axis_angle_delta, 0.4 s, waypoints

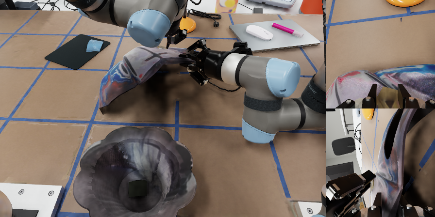R 506 -14 87, 67 66 -34, -33 -15 -93, 22. L 588 57 90, 49 14 -86, -2 -99 -17, 30. Camera -68 11 481, 68 5 -73, 6 -100 -1

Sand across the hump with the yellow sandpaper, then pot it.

right position: 0.0 0.0 0.0; rotation: -0.41 0.79 -0.46 0.4; gripper: 0.0
left position: 0.2 -0.4 -0.3; rotation: -0.03 -0.52 -0.85 0.2; gripper: 0.1
